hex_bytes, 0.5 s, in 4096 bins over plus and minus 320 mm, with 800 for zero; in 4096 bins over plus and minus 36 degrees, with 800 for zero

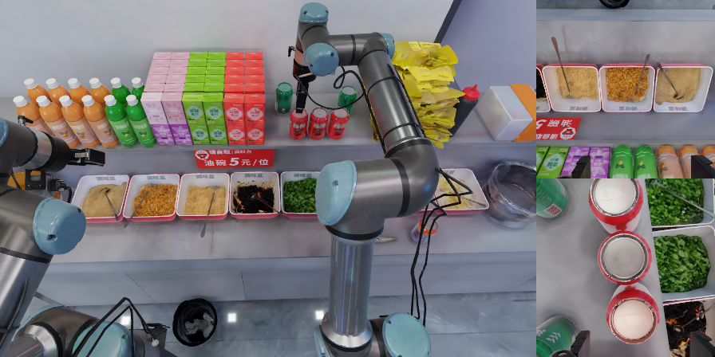R 119 746 830, -2 100 2, -12 2 -99, 87. L -434 624 477, -1 87 50, -100 1 -5, 88. Camera 1170, 1 82 57, 100 -2 0

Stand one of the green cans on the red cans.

6C25FB8A399E45CD44000800800800800800800000
